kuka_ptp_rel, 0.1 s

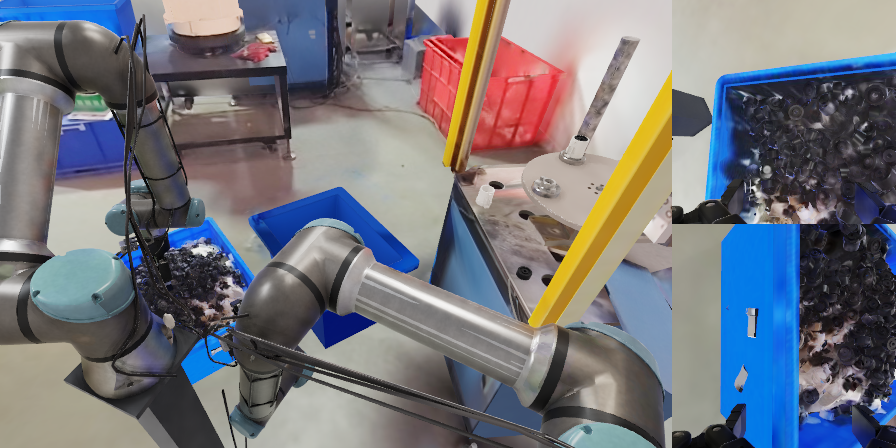R joints -8 -180 -78 30 74 109, 310 379 259, 37 60 -71, 39 60 70, 87. L joints 115 -36 121 -157 -91 59, 299 626 338, -27 -14 -95, 51 82 -27, 88. Camera -193 -134 1236, 69 29 -66, 38 -92 0

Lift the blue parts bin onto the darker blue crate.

R: PTP_REL {A1 0.25, A2 0.00, A3 0.02, A4 -0.07, A5 -0.17, A6 0.20}
R: GRIP(87.2)
L: PTP_REL {A1 0.39, A2 0.13, A3 -0.95, A4 0.73, A5 -0.14, A6 0.36}
